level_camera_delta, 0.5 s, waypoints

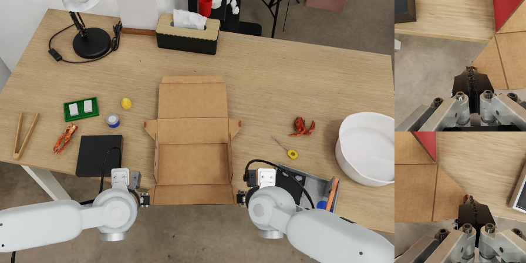R 151 1001 335, 0 93 37, 100 0 0, 0. L -173 1002 331, 0 93 38, 100 0 0, 0. Camera 1049, 0 88 48, 100 0 0

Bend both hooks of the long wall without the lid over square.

R497498501500500500500 L501499501500500500500
